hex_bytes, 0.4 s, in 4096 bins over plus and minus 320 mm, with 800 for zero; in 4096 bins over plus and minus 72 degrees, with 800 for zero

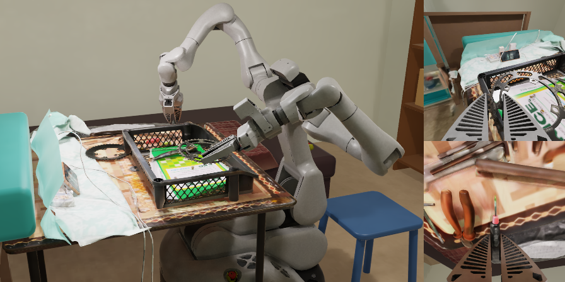R -172 687 2139, 2 87 50, -100 0 4, 17. L -15 557 1380, -85 53 3, 4 1 100, 30. Camera 720, 0 34 94, 100 0 0

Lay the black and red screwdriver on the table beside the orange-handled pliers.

821804830800800800F50800800800800800800FFF
